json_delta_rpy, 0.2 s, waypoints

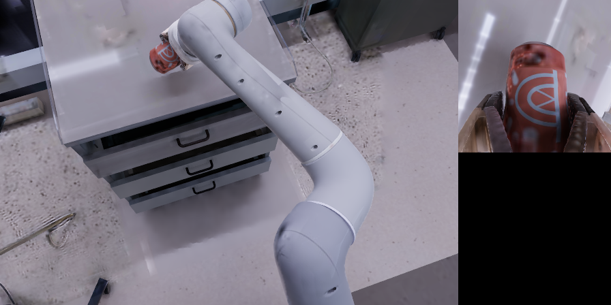R 788 -85 101, 52 22 -83, 77 30 56, 66. Camera 244 3 829, 34 -14 -93, -38 -93 0

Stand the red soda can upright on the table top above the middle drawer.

{"arm": {"position": {"x": 18.5, "y": 5.6, "z": 2.8}, "rotation": {"roll": -9.1, "pitch": -4.9, "yaw": 8.4}, "grip": 0.36}}
